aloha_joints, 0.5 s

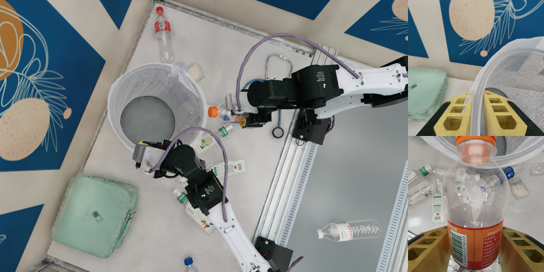R joints 26 75 87 -70 1 1, 274 -164 273, 46 23 -86, 44 -90 0, 54. L joints -37 111 101 -10 -38 -21, 508 46 309, 96 4 -27, 8 -99 13, 12. Camera 325 17 985, 4 -10 -99, -94 -35 0
[-0.654, 1.939, 1.759, -0.169, -0.658, -0.360, 0.13, 0.461, 1.317, 1.517, -1.222, 0.010, 0.023, 0.56]

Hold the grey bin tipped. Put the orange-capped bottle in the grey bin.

[-0.703, 1.878, 1.642, -0.053, -0.732, -0.285, 0.00, 0.425, 1.322, 1.630, -1.234, 0.003, 0.004, 0.45]
